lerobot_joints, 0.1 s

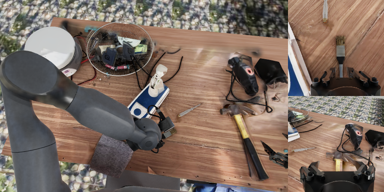R joints -131 51 111 122 49 -35 -52, 301 -455 208, 75 29 -59, 37 -93 1, 88. L joints 127 77 -84 -124 -144 21 -39, 296 -55 30, 14 -21 -97, -82 -57 0, 28. Camera 128 -4 927, 38 4 -93, 9 -100 0
{"right_j1.pos": -131.4, "right_j2.pos": 51.0, "right_j3.pos": 110.6, "right_j4.pos": 121.6, "right_j5.pos": 49.2, "right_j6.pos": -34.5, "right_j7.pos": -52.5, "right_grip.pos": 100, "left_j1.pos": 126.7, "left_j2.pos": 77.3, "left_j3.pos": -84.1, "left_j4.pos": -124.0, "left_j5.pos": -143.8, "left_j6.pos": 21.1, "left_j7.pos": -38.8, "left_grip.pos": 32}

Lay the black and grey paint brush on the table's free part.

{"right_j1.pos": -131.4, "right_j2.pos": 51.0, "right_j3.pos": 110.6, "right_j4.pos": 121.6, "right_j5.pos": 49.2, "right_j6.pos": -34.5, "right_j7.pos": -52.5, "right_grip.pos": 100, "left_j1.pos": 126.8, "left_j2.pos": 77.1, "left_j3.pos": -84.2, "left_j4.pos": -124.5, "left_j5.pos": -143.7, "left_j6.pos": 20.8, "left_j7.pos": -38.9, "left_grip.pos": 31}
